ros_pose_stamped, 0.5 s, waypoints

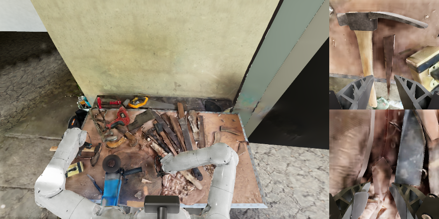R 345 -10 9, 16 13 -98, 64 -77 0, 36. L 443 571 117, 10 29 -95, -99 1 -10, 32. Camera -56 -7 1174, 64 0 -77, 2 -100 1
right_pose: {position: {x: 0.3453, y: -0.0101, z: 0.0092}, orientation: {x: -0.935, y: -0.337, z: -0.099, w: 0.036}}
right_gripper: {position: 0.0361}
left_pose: {position: {x: 0.4434, y: 0.5706, z: 0.1171}, orientation: {x: -0.700, y: 0.697, z: 0.069, w: 0.141}}
left_gripper: {position: 0.0320}

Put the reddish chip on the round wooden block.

right_pose: {position: {x: 0.3455, y: -0.0110, z: 0.0045}, orientation: {x: -0.935, y: -0.338, z: -0.099, w: 0.038}}
right_gripper: {position: 0.0190}
left_gripper: {position: 0.0333}
